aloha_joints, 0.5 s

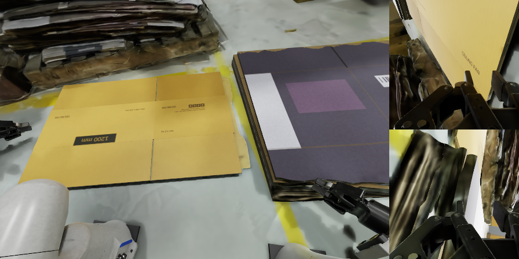R joints 15 -48 -110 -172 5 132 -44, 237 -356 112, 58 76 -29, 19 22 96, 42. L joints -78 -77 129 -66 -7 93 41, 383 825 77, 59 -70 -40, -7 45 -89, 30. Camera 72 -10 684, 51 10 -86, 11 -99 -5
[-1.354, -1.336, 2.243, -1.150, -0.123, 1.625, 0.713, 0.34, 0.260, -0.839, -1.921, -2.996, 0.087, 2.302, -0.775, 0.47]

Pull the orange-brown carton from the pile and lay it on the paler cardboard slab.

[-1.399, -1.363, 2.241, -0.985, -0.116, 1.468, 0.659, 0.84, 0.117, -0.831, -1.869, -2.866, 0.078, 1.998, -0.793, 0.97]
